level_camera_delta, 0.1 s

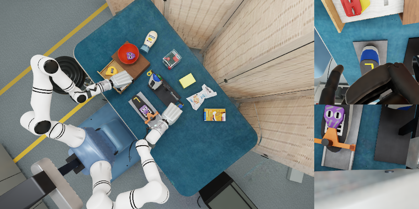R 64 1033 -2, -25 95 18, 63 2 77, 35, tips -31 76 136, -35 126 135, -30 80 72, -46 83 66, -64 89 60. L -202 1079 157, 21 87 -45, 84 8 54, 82, tips 36 54 139, 38 149 136, 32 81 71, 49 85 65, 65 90 57. Camera 1235, -1 100 4, 100 1 0

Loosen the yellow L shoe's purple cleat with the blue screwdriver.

R536492514494501494509t500501500m500500500 L500500500500500500506t500500500i500499500m500500500r500500500
